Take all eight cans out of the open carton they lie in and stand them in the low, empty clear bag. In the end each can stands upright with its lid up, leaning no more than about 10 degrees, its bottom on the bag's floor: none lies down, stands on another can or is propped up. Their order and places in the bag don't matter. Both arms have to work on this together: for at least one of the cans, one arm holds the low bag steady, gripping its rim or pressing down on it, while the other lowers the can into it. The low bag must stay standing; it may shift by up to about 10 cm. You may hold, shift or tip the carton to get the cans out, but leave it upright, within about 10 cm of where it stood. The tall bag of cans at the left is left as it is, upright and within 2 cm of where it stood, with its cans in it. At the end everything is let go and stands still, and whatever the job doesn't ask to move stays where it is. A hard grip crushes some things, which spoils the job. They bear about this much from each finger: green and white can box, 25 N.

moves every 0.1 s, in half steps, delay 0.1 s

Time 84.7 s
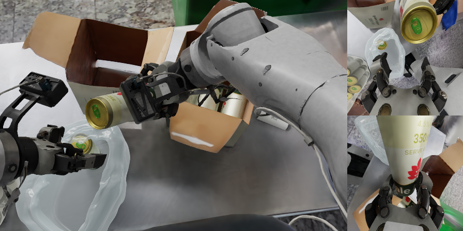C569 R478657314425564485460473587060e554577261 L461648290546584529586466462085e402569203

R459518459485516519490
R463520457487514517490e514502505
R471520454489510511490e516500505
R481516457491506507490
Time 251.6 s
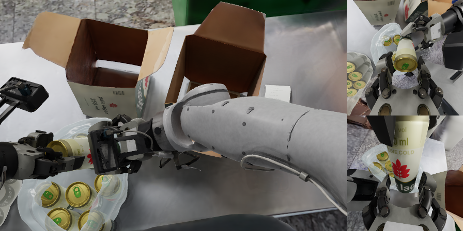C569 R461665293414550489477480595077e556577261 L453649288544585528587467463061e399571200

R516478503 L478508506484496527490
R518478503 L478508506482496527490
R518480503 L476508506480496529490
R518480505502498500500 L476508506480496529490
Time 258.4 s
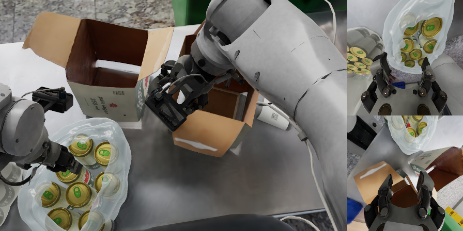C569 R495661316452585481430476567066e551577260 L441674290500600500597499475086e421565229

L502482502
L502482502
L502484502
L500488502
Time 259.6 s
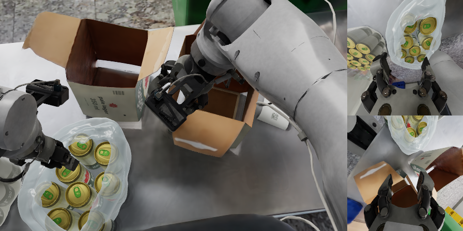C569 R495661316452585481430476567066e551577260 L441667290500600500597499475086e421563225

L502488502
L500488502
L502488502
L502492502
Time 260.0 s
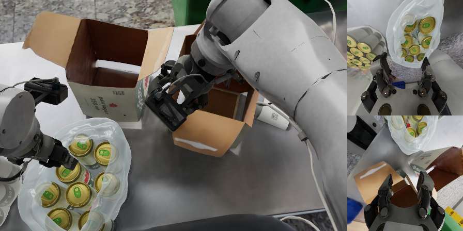C569 R495661316452585481430476567066e551577260 L441665290500600500597499475086e421563224

L502496500
L500498500
hold
hold
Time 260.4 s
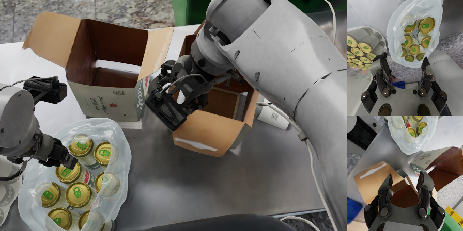C569 R495661316452585481430476567066e551577260 L441665290501600500597499475086e421563224

hold
hold
hold
hold
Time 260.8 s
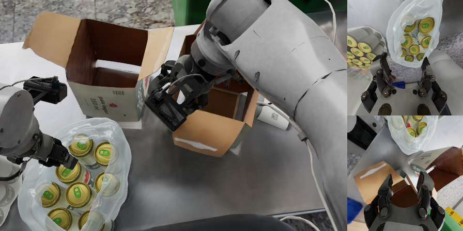C569 R495661316452585481430476567066e551577260 L441665290501600500597499475086e421563224

hold
hold
hold
hold
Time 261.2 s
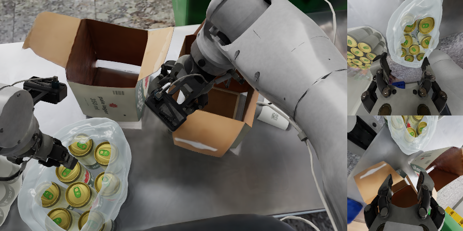C569 R495661316452585481430476567066e551577260 L441665290501600500597499475086e421563224

hold
hold
hold
hold
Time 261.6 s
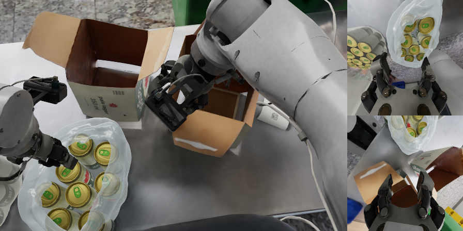C569 R495661316452585481430476567066e551577260 L441665290501600500597499475086e421563224

done
